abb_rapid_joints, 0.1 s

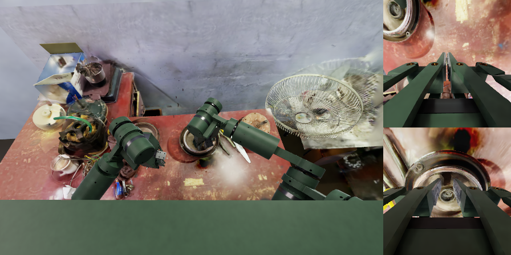R joints 141 -115 30 40 30 -83 34, 500 -55 27, 9 4 -100, -38 92 0, 27. L joints -90 -110 143 -107 12 112 52, 390 122 89, 10 -15 -98, -98 16 -12, 2. Torso joints 246. Base. Head 0 58. Camera 115 -3 811, 53 0 -85, 0 -100 0
T_ROB_R: MoveAbsJ [140.8,-115.5,29.6,40.0,29.6,-83.0,34.2], vmax, fine, tool0;
T_ROB_R: g_MoveTo 27.1;
T_ROB_L: MoveAbsJ [-90.3,-110.0,142.5,-106.9,12.3,112.3,52.4], vmax, fine, tool0;
T_ROB_L: g_MoveTo 1.9;
Set_torso [246.1];
Set_base [0.0,0.0,0.0];
Set_head [0.0,57.8];

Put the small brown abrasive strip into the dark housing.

T_ROB_R: MoveAbsJ [141.0,-115.1,28.5,40.0,30.6,-82.5,34.4], vmax, fine, tool0;
T_ROB_R: g_MoveTo 29.3;
T_ROB_L: g_MoveTo 0.0;
